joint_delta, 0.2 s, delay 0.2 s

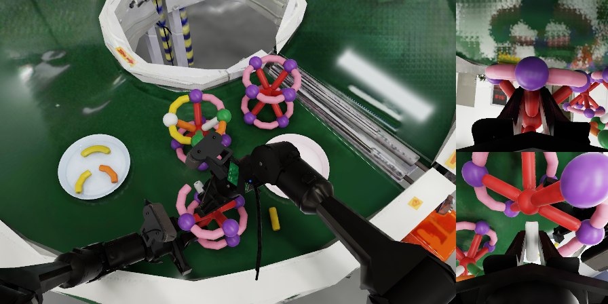R joints 32 102 -79 32 53 -28, 304 15 133, 10 53 -84, -74 60 30, 17. L joints -23 101 -24 53 -55 -21, 260 29 56, 40 -84 -38, 89 46 -8, 17. Camera 52 -24 838, 44 -2 -90, -6 -100 -1

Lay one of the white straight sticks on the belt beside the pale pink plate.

R496483484507503502483 L503507507500510500483
